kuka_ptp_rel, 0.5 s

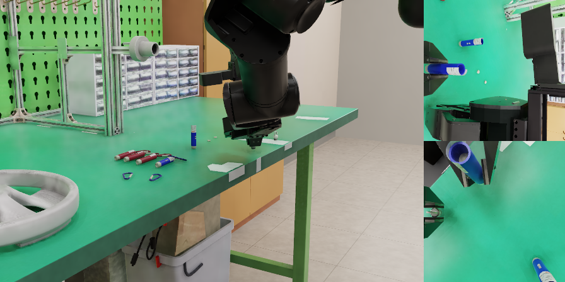R joints -72 -8 103 -67 -121 64 -39, 385 -9 28, -1 -1 -100, 72 -70 0, 12. L joints -34 53 -93 -104 51 -13 24, 407 70 63, 72 -59 -37, -63 -77 0, 13. Camera -173 1087 297, 51 -83 -22, -85 -53 0

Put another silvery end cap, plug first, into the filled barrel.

R: PTP_REL {A1 0.85, A2 -5.10, A3 -5.72, A4 -5.59, A5 -23.32, A6 -10.52, A7 -24.81}
R: GRIP(0.0)
L: GRIP(0.0)
